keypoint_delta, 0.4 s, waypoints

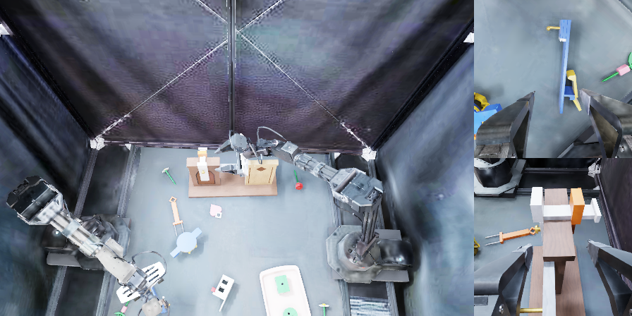R -60 1055 511, -93 38 -4, -4 0 100, 60. L -272 1152 99, 9 99 -8, -81 3 -58, 51. Camera 1267, 1 90 44, 100 -1 0

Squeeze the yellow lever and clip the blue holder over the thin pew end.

R500500500500501495500501504 L506524469476500531477504512
